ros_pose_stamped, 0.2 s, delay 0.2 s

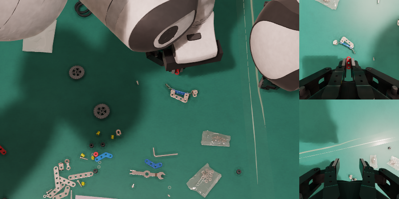R 409 -225 146, -1 1 -100, -98 21 1, 40. L 448 -63 88, 2 1 -100, -26 97 0, 8. Camera 51 -30 764, 42 2 -90, 5 -100 0
right_pose: {position: {x: 0.4086, y: -0.2249, z: 0.1457}, orientation: {x: -0.628, y: 0.779, z: 0.007, w: 0.001}}
right_gripper: {position: 0.0398}
left_pose: {position: {x: 0.4482, y: -0.0628, z: 0.0883}, orientation: {x: -0.132, y: 0.991, z: 0.001, w: 0.011}}
left_gripper: {position: 0.0084}

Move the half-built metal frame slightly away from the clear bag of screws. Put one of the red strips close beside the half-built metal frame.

right_pose: {position: {x: 0.4097, y: -0.2299, z: 0.1479}, orientation: {x: -0.636, y: 0.772, z: 0.002, w: 0.001}}
right_gripper: {position: 0.0402}
left_pose: {position: {x: 0.4579, y: -0.0830, z: 0.0264}, orientation: {x: -0.030, y: 1.000, z: 0.001, w: 0.001}}
left_gripper: {position: 0.0000}
